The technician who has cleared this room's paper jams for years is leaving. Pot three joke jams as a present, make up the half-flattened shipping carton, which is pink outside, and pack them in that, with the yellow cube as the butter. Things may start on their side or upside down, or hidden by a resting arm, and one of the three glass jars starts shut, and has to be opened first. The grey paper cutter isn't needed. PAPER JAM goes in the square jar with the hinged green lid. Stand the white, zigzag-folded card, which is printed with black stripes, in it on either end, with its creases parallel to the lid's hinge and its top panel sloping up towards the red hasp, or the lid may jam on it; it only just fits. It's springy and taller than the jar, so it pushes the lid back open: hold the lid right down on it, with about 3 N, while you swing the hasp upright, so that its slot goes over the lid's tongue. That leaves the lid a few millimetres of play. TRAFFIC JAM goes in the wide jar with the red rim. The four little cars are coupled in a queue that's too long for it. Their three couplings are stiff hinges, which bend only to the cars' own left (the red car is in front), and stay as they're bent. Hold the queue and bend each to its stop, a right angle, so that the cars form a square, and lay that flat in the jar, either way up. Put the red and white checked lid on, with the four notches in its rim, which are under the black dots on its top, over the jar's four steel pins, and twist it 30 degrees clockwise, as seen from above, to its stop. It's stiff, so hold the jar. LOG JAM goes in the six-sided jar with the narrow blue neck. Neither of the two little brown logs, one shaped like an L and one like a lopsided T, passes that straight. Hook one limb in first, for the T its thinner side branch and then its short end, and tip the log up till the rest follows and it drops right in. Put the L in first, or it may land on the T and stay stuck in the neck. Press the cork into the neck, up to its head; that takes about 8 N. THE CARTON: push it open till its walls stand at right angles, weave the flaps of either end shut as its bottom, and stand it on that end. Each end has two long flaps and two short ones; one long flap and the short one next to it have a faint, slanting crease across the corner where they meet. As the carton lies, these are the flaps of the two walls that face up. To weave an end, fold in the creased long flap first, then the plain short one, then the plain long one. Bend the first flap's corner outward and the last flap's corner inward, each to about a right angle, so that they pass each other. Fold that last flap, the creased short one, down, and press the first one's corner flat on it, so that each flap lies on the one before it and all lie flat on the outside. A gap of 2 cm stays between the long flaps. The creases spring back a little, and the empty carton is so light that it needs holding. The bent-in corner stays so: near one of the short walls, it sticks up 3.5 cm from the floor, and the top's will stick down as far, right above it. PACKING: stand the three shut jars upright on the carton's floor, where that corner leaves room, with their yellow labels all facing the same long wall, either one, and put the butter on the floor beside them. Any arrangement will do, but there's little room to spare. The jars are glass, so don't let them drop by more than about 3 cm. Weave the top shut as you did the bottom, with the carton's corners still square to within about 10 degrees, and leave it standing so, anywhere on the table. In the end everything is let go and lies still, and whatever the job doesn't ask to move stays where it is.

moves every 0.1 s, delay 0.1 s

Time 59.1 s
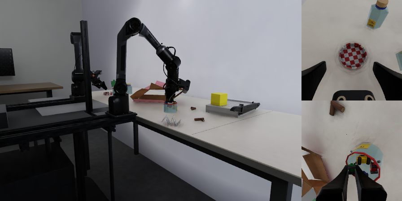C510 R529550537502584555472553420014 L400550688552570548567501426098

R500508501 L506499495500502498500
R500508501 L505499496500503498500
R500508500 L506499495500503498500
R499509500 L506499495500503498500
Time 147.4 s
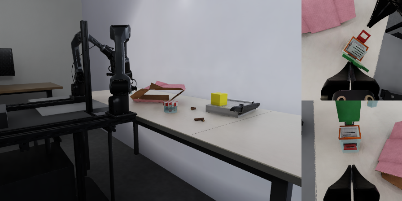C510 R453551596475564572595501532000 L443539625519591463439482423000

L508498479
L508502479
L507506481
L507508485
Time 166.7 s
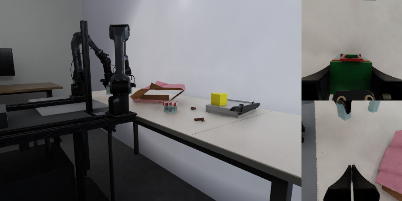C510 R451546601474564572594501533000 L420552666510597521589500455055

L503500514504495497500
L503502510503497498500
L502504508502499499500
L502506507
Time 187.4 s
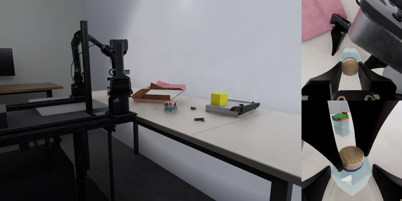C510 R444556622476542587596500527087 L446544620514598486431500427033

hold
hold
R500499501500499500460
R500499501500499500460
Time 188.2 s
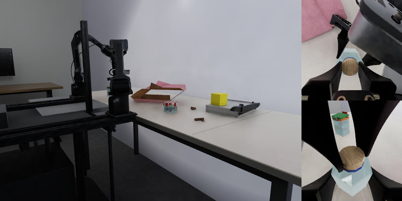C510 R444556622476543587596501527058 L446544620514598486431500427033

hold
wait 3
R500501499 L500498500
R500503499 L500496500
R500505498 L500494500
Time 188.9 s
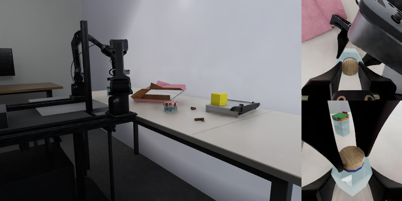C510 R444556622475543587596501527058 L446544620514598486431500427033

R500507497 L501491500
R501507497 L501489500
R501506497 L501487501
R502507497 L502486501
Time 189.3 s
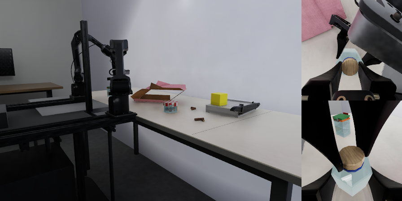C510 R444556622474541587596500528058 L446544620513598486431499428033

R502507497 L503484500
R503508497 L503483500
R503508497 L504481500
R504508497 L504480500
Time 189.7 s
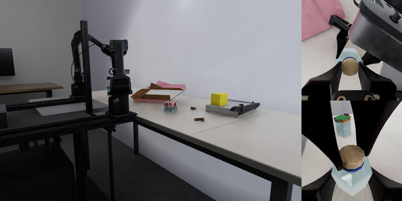C510 R443555623474541588596500528058 L445543620511598486431498428033

R504509497 L504479500500500497490
R503505498 L504482501500500497490
R503503498 L505484502501499496490
R503501499 L505486503501499496490
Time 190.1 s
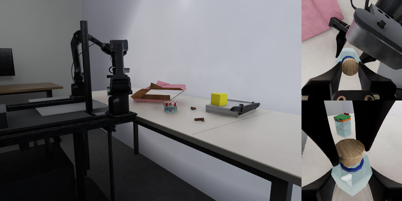C510 R443556622474541587596500528058 L445540619510598485430497429033

R503500500 L506487503501499496490
R503500500 L506488503501499496490
R503500499 L506489503501499496490
R502500499 L505489503501499496490
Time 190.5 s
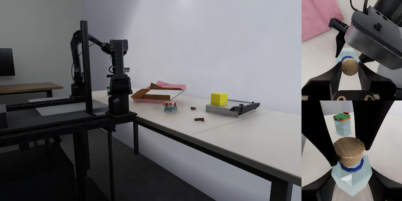C510 R444556622474542587596501528058 L445540619510598485430497429033

R502500499 L505489503501499496490
R502500499 L505489503501499496490
R502499499 L505489503501499496490
R502500499 L505489503501499496490
R502500499 L504491503501499496490
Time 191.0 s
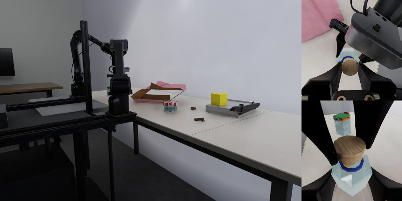C510 R444556622474542587596501528058 L446538619512598486430498428033

R502499500 L503495503
R502499499 L502498503
R502500499 L501499503
R502500500 L501499503
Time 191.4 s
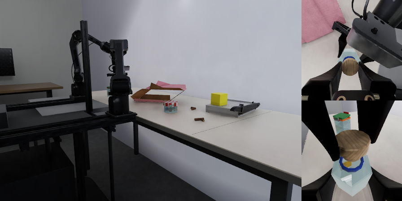C510 R444556622474543587596501528058 L446537619514598486430500428033

R502499500 L501499503
R502499500 L501499503
R502500499 L501499503
R502499500 L501499502
R502499500
R502500499
R502499500500501500531
R502499500500501500531
R502499500500501500524
R502499500501501500505
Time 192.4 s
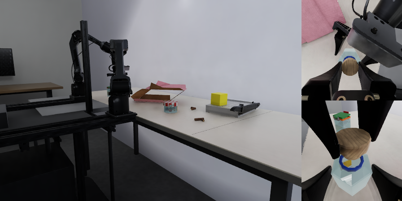C510 R444556622474543587596501528087 L446537619514598486430500428033

R501498500
hold
hold
hold
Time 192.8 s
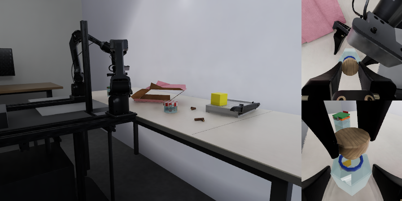C510 R444556622475543587596501527087 L446537619514598486430500428033

hold
hold
hold
hold
hold
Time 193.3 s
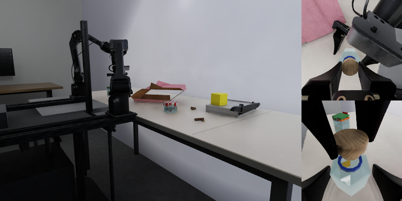C510 R444556622475542587596500527087 L446537619514598486430500428033

hold
R502497493
R504494487
R506490477 L499500501
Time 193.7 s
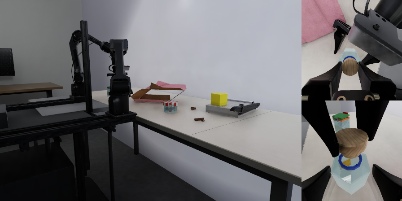C510 R444555620475543587596501527087 L446537619514598486430500428033

R509487471 L498500501
R512478472501500500500 L493498503498500499490
R513470476503500500500 L488498505497500498490
R509475485503500500500 L487499503
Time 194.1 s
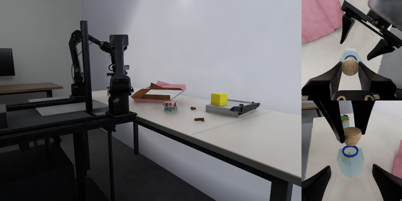C510 R448548611476541588596500527087 L445535621516598486431501428033

R515478485502501501491 L484500502497501499490
R522479483501503501491 L481499503496501498490
R525479482501504501495 L479499504495501498490
R528484479500505501493 L478499503494501498490
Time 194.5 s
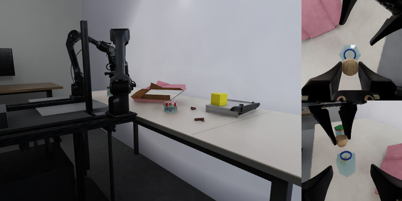C510 R454539606478537590597500524078 L441534623520597484431502427033

R531489477499506500493 L478499502494501498490
R533491476498507500500 L478498502494501498490
R534494475497508500494 L481499501495501498490
R535496474497508500494 L484500499496501499490
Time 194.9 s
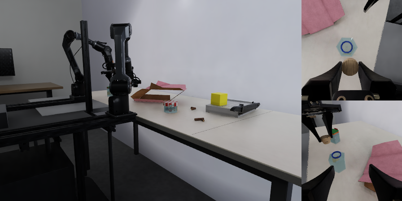C510 R464533599486536592599499516069 L435532625524595480431502427033

R536498474496509500500 L486501499496501499490
R524500482497506500500 L490502497496501500490
R524501482497507500493 L491502497497501500490
R528502479497508500493 L491502497497501500490
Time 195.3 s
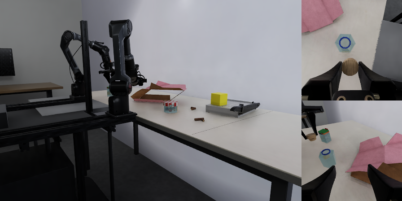C510 R474531592494537593600499507063 L432532626526594478431502427033

R534502475497511500500 L491501497497501500490
R524503481497508501500 L492502496497501500490
R525503481497508501493 L494503495497501501490
R529503478496510501493 L496504495497501501490
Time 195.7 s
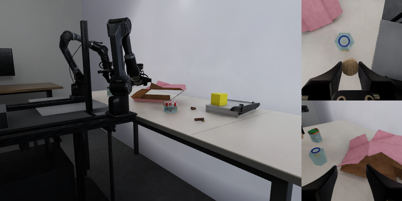C510 R484530585504537593600499496056 L431531627527594477431502428033

R535504474496512500500 L496503495497501501490
R525505481496509500500 L497503495497501501490
R525505481496509501494 L496504495497501502490
R529505478496511501494 L497504495
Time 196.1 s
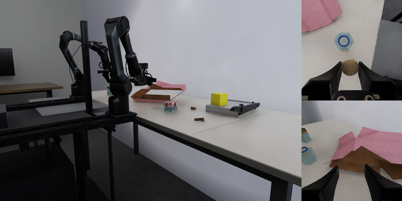C510 R493530579515539591599498485050 L431531627527593477431502428033

R535506473496513501500 L497504495
R524506480496509501500 L497504495
R525506480496509501493 L497504495
R529507478496511501493 L497504495
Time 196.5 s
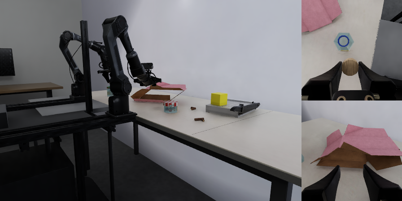C510 R503530572526541588596498473044 L431531627527593477431502428033

R534508473496514502500 L497504495
R524507480496510502500 L497504495
R525508479496510502495 L497503496
R529508477495511502495 L498503497
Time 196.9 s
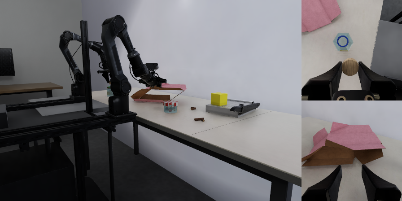C510 R513531565536543583592498461039 L430531626526593476430501428033

R535508474495513502500 L499502499
R526507481496509502500 L499502499
R527508481496509503500 L499502499
R531510478495510504500 L499502500
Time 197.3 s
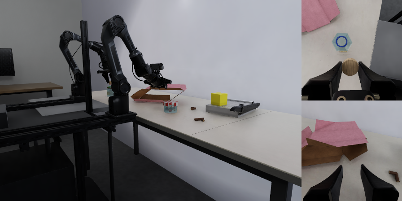C510 R522532558546545577587497450036 L430531626526593475430500428033

R536512474495512504500 L499502500
R527510481496508504500 L499502499
R527511481495508504500 L500502499
R531513478495509504500
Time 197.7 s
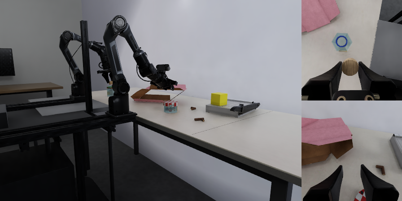C510 R531534552552549570581497442036 L430531626526593475430500428033

R535515473494510505500 L499502500
R526512480496507504500
R526514480496507505500
R528516479496507505500
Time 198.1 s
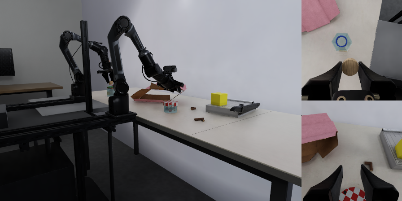C510 R540537545556553563576498435036 L430532626526593475430500428033

R530517477495507505500
R523514481496506504500
R518515484496504505500
R515516486497504505500
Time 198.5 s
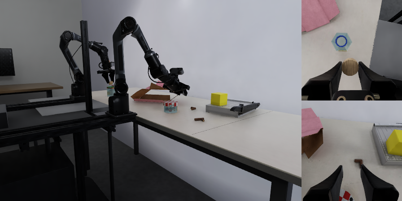C510 R548541540558557558572498430036 L430532626526593475430500428033

R515516487497503505500
R513515488497503505500
R510512490497502504500
R507512492497502504500
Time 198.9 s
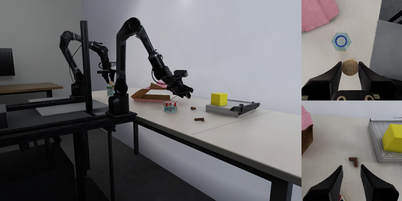C510 R552544537557560556570499429036 L430532626525593475430500428033

R506512493497502504500
R506513493498502504500
R506513493498502504500
R506513493498501503500
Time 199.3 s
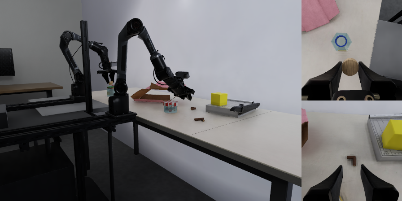C510 R553546536556562555569500428036 L430532626525593475430500428033

R505510494498501503500
R504507495
R503505496
R503505496
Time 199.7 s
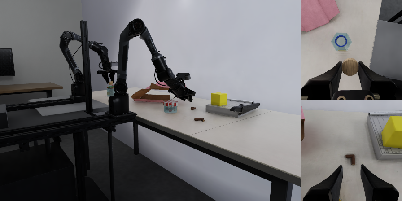C510 R553547536556563555569501428036 L430532626525593475430500428033

R503505496
R503505496
R502505496
R502505496
R502505496
R502505496
R502505496
R502505496
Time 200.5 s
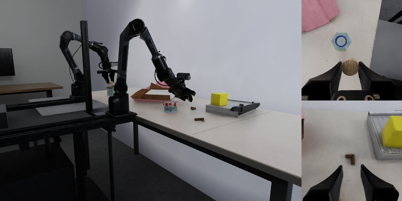C510 R553548535555563554569501428036 L430532626525593475430500428033

R502503497
R501502499
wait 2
R503505502499500501500
R506509504497500502500
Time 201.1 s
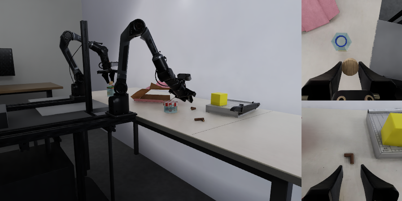C510 R554549535555564553569501427036 L430532626525593475430499428033

R510515509495500504500
R512519512495500505500
R509515509496501504500
R508514508497501504500
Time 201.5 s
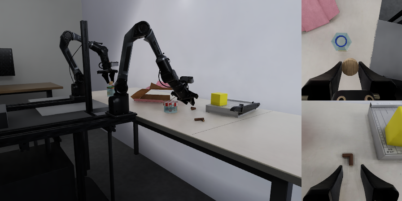C510 R557554538551570550570500428036 L430532626525593475430499428033

R507512507497501504500
R508512507498501504500
R505509505498501503500
R503508505498500503500
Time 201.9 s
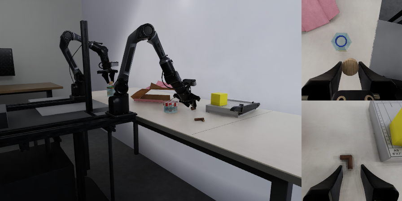C510 R560558539550573547568501427036 L430532626525593475430499428033

R502507505
R503507505498500502500
R502506504
R502506504
